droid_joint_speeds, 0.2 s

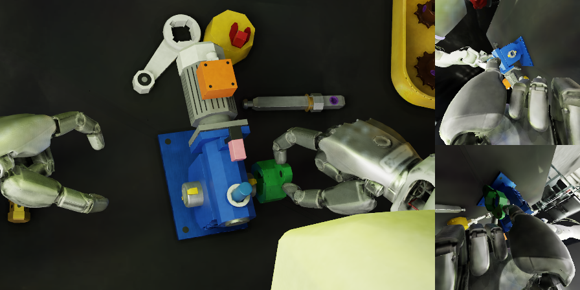R joints 113 -52 -57 119 -76 -29 -16, 351 -83 112, -5 50 -86, -99 -14 -2, 24, tips -46 -82 197, -43 -112 197, -22 -77 100, -1 -79 92, 17 -86 81. L joints 93 -83 -25 118 -61 8 -4, 330 166 150, -26 -72 -64, 91 4 -42, 71, tips -56 59 199, -56 142 200, -20 76 100, 0 78 94, 19 84 83. Camera 140 211 900, 29 -24 -93, -3 -97 24

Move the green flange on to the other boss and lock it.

[0.00, -0.01, 0.00, 0.00, -0.01, 0.00, 0.00, 1.00, 0.000, 0.000, 0.000, 0.000, 0.000, 0.000, 0.000, 0.000, 0.000, 0.000, 0.000, 0.000, 0.000, 0.000, 0.000, 0.00, 0.00, 0.00, 0.00, 0.00, 0.00, 0.00, 0.22, 0.000, 0.000, 0.000, 0.000, 0.000, 0.000, 0.000, 0.000, 0.000, 0.000, 0.000, 0.000, 0.000, 0.000, 0.000]
